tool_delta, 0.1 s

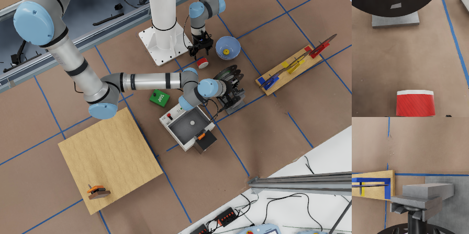R 289 1255 483, 49 83 28, -70 56 -44, 49. L 147 1374 734, 16 92 -35, -91 0 -41, 75. Camera 1445, 0 97 26, 100 0 0

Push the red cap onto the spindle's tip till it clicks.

R500500500500500500501 L504500542500500500501
